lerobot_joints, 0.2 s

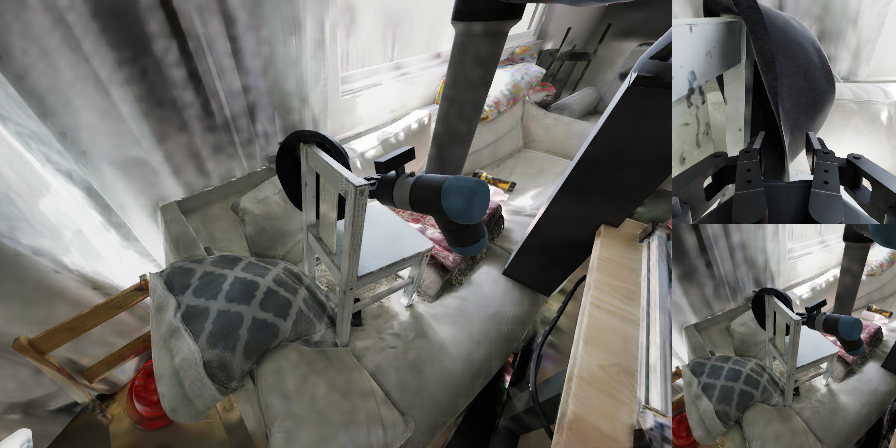R joints -132 -3 93 -238 -140 27, 455 414 470, 94 -12 -33, -13 -99 -2, 35. Camera 123 820 822, 52 -51 -68, -74 -67 -6
{"j1.pos": -132.4, "j2.pos": -2.8, "j3.pos": 92.6, "j4.pos": -238.3, "j5.pos": -140.3, "j6.pos": 26.8, "grip.pos": 41}

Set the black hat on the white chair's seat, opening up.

{"j1.pos": -132.5, "j2.pos": -2.9, "j3.pos": 92.6, "j4.pos": -238.0, "j5.pos": -140.5, "j6.pos": 27.0, "grip.pos": 0}
